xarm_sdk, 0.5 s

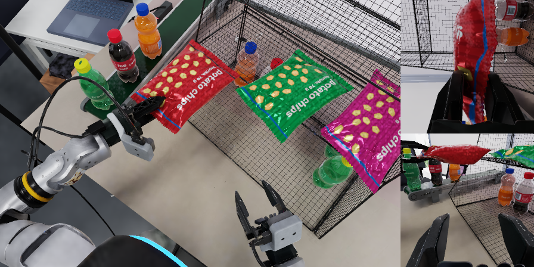R 261 -34 180, 56 83 0, 83 -56 -1, 53. L 297 206 230, 95 -31 -6, -7 0 -100, 16. Camera 103 -24 684, 36 25 -90, 57 -82 0
right.set_servo_cartesian([261.3, -34.2, 179.7, -81.9, -89.6, -41.9])
right.set_gripper_position(547)
left.set_servo_cartesian([296.7, 206.2, 229.8, -93.7, -1.4, -108.1])
left.set_gripper_position(171)

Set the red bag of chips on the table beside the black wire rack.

right.set_servo_cartesian([261.3, -34.1, 179.7, -69.4, -89.6, -54.4])
right.set_gripper_position(554)
left.set_servo_cartesian([255.3, 216.9, 171.9, -96.8, -0.7, -110.5])
left.set_gripper_position(128)
